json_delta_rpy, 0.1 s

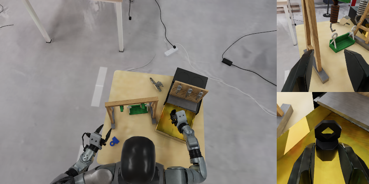R 344 -192 56, 79 35 -51, 38 -92 -3, 28. L 206 182 161, 91 -38 -18, -39 -92 1, 42. Camera 9 22 1073, 42 1 -91, 7 -100 2

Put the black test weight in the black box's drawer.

{"right": {"position": {"x": 0.1, "y": 1.3, "z": -3.1}, "rotation": {"roll": -0.1, "pitch": 0.2, "yaw": 0.5}, "grip": 0.00}}
